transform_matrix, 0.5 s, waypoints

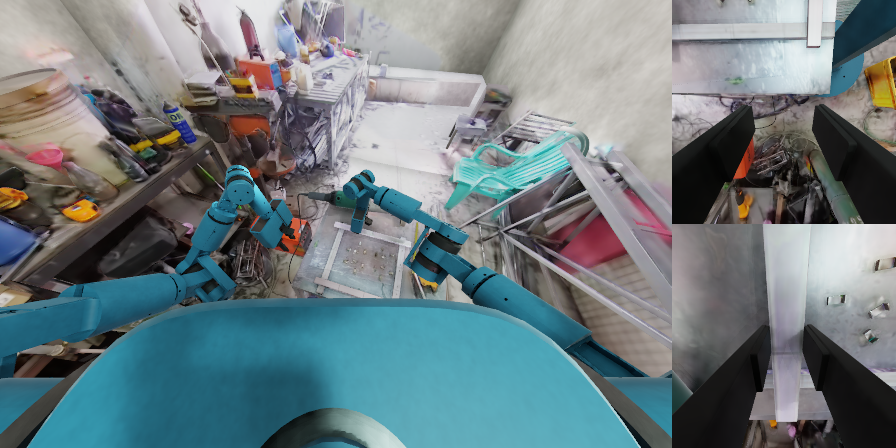R 558 -100 43, 0 1 -100, -95 30 0, 26. L 419 175 153, -9 -24 -97, -95 31 1, 47. Base. Camera 63 -1 755, 59 0 -81, 0 -100 0
right matrix: -0.302 -0.953 0.003 0.558 -0.953 0.302 0.010 -0.100 -0.011 0.000 -1.000 0.043; gripper: 0.026
left matrix: -0.295 -0.952 -0.087 0.419 -0.920 0.307 -0.244 0.175 0.259 0.009 -0.966 0.153; gripper: 0.047
base: 0.000 0.000 0.000

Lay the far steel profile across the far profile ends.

right matrix: -0.302 -0.953 0.003 0.558 -0.953 0.302 0.010 -0.099 -0.011 0.000 -1.000 0.032; gripper: 0.047
left matrix: -0.292 -0.953 -0.084 0.419 -0.918 0.304 -0.254 0.175 0.268 0.002 -0.963 0.153
